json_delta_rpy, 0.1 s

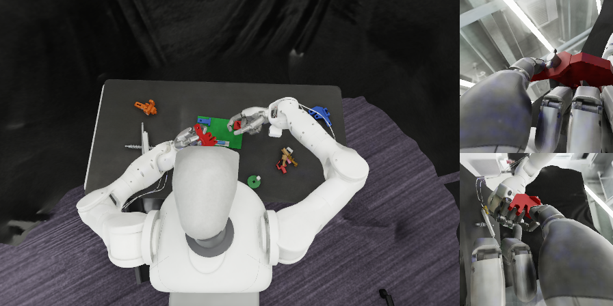R 387 -78 240, -68 73 -6, -58 -49 65, 27, tips -38 -81 196, -36 -114 195, -17 -77 100, 3 -78 93, 23 -84 83. L 361 48 275, -29 -59 75, 66 -69 -29, 17, tips -42 82 195, -41 108 196, -20 75 101, 1 77 96, 18 80 85. Camera -9 -42 1240, 30 -2 -95, -2 -100 1

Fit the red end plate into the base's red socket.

{"right": {"position": {"x": -0.8, "y": 2.2, "z": 0.5}, "rotation": {"roll": 0.0, "pitch": 0.2, "yaw": 0.8}, "grip": 0.30}, "left": {"position": {"x": -0.8, "y": -2.3, "z": 1.4}, "rotation": {"roll": -0.8, "pitch": 0.2, "yaw": -0.1}, "grip": 0.00}}
